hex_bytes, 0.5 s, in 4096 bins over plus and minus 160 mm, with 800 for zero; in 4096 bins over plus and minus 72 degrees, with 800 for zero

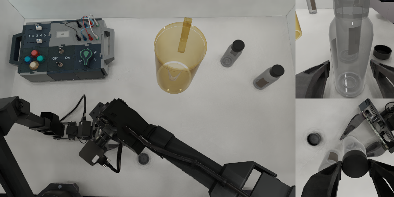R -116 666 79, -14 99 -6, -79 -8 60, 39. L -124 793 84, 98 19 -2, -3 1 -100, 66. Camera 835, -4 96 26, 100 4 0

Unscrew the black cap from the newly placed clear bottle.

7AE74B66D5FBAB7AAF9438407F269F7FE7FE7E8004
